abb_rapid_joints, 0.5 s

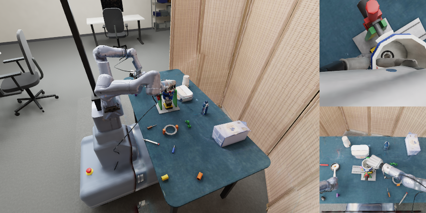R joints 66 -67 29 -98 -26 12 -61, 426 -3 183, -23 15 -96, 55 84 0, 10, tips -6 111 103, -24 126 131, -28 82 82, -48 88 81, -64 89 70. L joints -63 -93 1 -65 -71 92 49, 245 501 39, -29 1 -96, 7 100 0, 25, tips -17 107 106, -2 129 134, 8 89 66, 27 85 67, 45 85 61. Camera 66 -923 873, 24 73 -65, 95 -32 -1
T_ROB_R: MoveAbsJ [65.8,-66.9,28.7,-97.9,-25.6,12.4,-60.7], vmax, fine, tool0;
T_ROB_R: g_MoveTo 10.4;
T_ROB_R: Set_thumb [-5.7,111.4,102.9];
T_ROB_R: Set_index [-23.8,125.6,131.2];
T_ROB_R: Set_middle [-28.0,81.9,82.0];
T_ROB_R: Set_ring [-47.9,87.6,81.0];
T_ROB_R: Set_little [-64.2,89.4,69.9];
T_ROB_L: MoveAbsJ [-63.4,-93.0,1.3,-64.8,-70.5,91.8,48.8], vmax, fine, tool0;
T_ROB_L: g_MoveTo 25.5;
T_ROB_L: Set_thumb [-16.8,106.8,106.4];
T_ROB_L: Set_index [-2.1,129.1,134.4];
T_ROB_L: Set_middle [8.2,88.7,66.3];
T_ROB_L: Set_ring [27.2,85.5,67.2];
T_ROB_L: Set_little [45.0,84.7,60.8];

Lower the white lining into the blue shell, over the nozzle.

T_ROB_R: MoveAbsJ [60.8,-57.2,29.6,-106.6,-24.7,15.2,-58.7], vmax, fine, tool0;
T_ROB_R: g_MoveTo 20.5;
T_ROB_R: Set_thumb [-6.0,111.1,103.7];
T_ROB_R: Set_index [-24.0,127.8,132.0];
T_ROB_L: g_MoveTo 31.9;
T_ROB_L: Set_thumb [-16.9,107.1,105.8];
